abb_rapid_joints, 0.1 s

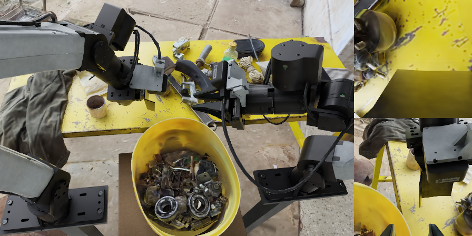R joints 53 37 20 -6 -15 -25, 135 -32 172, 33 86 -38, 93 -23 29, 23. L joints -32 76 44 -29 9 69, 250 92 86, 32 -38 -87, -90 15 -40, 38. Camera -174 80 567, 56 -13 -82, -13 -99 6
T_ROB_R: MoveAbsJ [53.0,37.4,20.2,-6.3,-14.7,-24.6], vmax, fine, tool0;
T_ROB_R: g_MoveTo 23.3;
T_ROB_L: MoveAbsJ [-32.1,76.3,44.1,-29.2,8.9,69.0], vmax, fine, tool0;
T_ROB_L: g_MoveTo 37.9;

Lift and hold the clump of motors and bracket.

T_ROB_R: MoveAbsJ [54.6,42.5,17.4,2.4,-13.6,-23.9], vmax, fine, tool0;
T_ROB_R: g_MoveTo 22.6;
T_ROB_L: MoveAbsJ [-30.9,70.9,44.7,-32.0,20.3,62.0], vmax, fine, tool0;
T_ROB_L: g_MoveTo 0.0;
